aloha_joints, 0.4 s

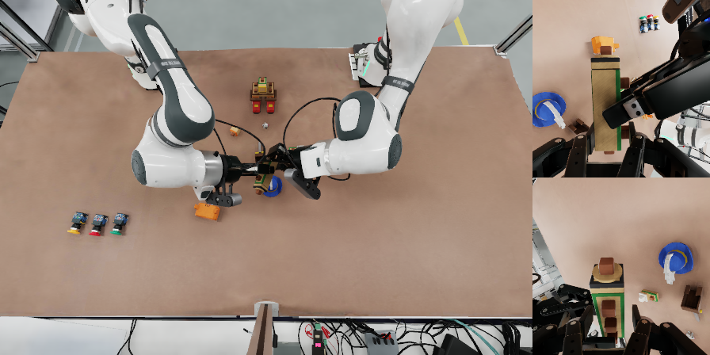R joints 41 37 -15 -80 63 112 10, 564 8 255, -23 71 -67, -23 -71 -67, 54. L joints -34 29 3 -93 -58 120 24, 540 25 256, -21 -73 -65, -27 -60 75, 43. Camera 826 28 928, -33 -2 -94, 0 100 -2
[-0.597, 0.499, 0.057, -1.631, -1.020, 2.086, 0.413, 0.48, 0.719, 0.651, -0.261, -1.395, 1.102, 1.949, 0.175, 0.60]

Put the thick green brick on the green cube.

[-0.597, 0.499, 0.057, -1.631, -1.020, 2.086, 0.413, 0.03, 0.717, 0.656, -0.261, -1.387, 1.102, 1.945, 0.178, 0.60]
